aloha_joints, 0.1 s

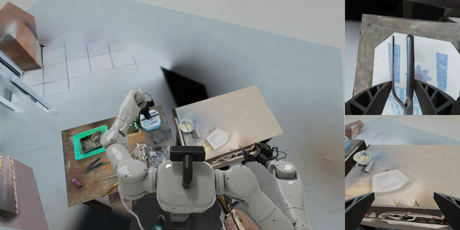R joints 4 50 -32 -122 51 8 34, 258 -395 195, 74 35 -57, 41 -91 -3, 89. L joints 36 -59 -37 -55 13 39 -73, 536 229 60, 9 -18 -98, -90 -44 0, 42. Camera -191 49 1347, 50 1 -87, 2 -100 0
[0.625, -1.027, -0.638, -0.961, 0.232, 0.673, -1.266, 0.46, 0.077, 0.871, -0.551, -2.128, 0.890, 0.132, 0.601, 0.99]

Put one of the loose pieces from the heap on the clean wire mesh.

[0.619, -0.998, -0.637, -1.011, 0.233, 0.698, -1.296, 0.47, 0.077, 0.871, -0.551, -2.128, 0.890, 0.132, 0.601, 0.99]
